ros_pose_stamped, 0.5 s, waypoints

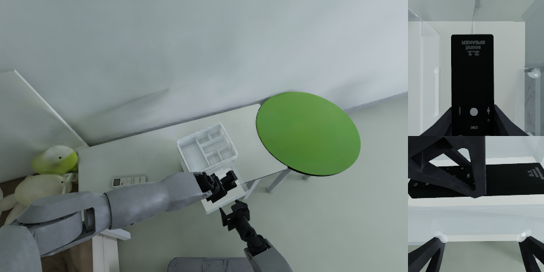R 375 -51 85, 81 39 -43, 42 -91 -3, 74. L 436 -14 109, 19 -36 -91, -90 -44 -1, 40. Base. Camera 159 61 998, 53 -1 -85, 0 -100 1
right_pose: {position: {x: 0.3752, y: -0.0510, z: 0.0849}, orientation: {x: -0.828, y: -0.174, z: -0.517, w: 0.129}}
right_gripper: {position: 0.0745}
left_pose: {position: {x: 0.4357, y: -0.0141, z: 0.1088}, orientation: {x: 0.830, y: -0.516, z: 0.182, w: 0.107}}
left_gripper: {position: 0.0398}
base: {forward: 0.0000, left: 0.0000, turn_left: 0.000}

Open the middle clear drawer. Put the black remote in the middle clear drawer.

right_pose: {position: {x: 0.3753, y: -0.0510, z: 0.0850}, orientation: {x: -0.827, y: -0.174, z: -0.518, w: 0.129}}
right_gripper: {position: 0.0900}
left_pose: {position: {x: 0.4394, y: -0.0147, z: 0.0999}, orientation: {x: 0.830, y: -0.516, z: 0.185, w: 0.106}}
left_gripper: {position: 0.0283}
base: {forward: 0.0000, left: -0.0002, turn_left: 0.000}
